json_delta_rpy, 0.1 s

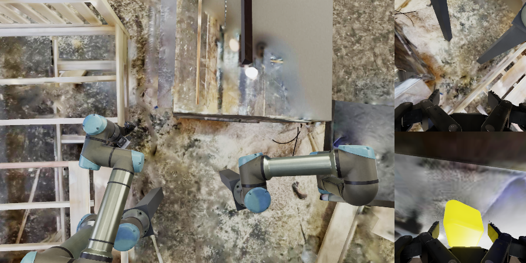R 14 -980 -132, -15 -63 -76, 97 -25 1, 88. L 419 201 168, -16 -11 -98, -57 82 1, 88. Camera 293 -75 1390, 6 -4 -100, -26 -97 2

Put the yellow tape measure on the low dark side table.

{"right": {"position": {"x": 1.4, "y": 4.4, "z": 8.6}}}
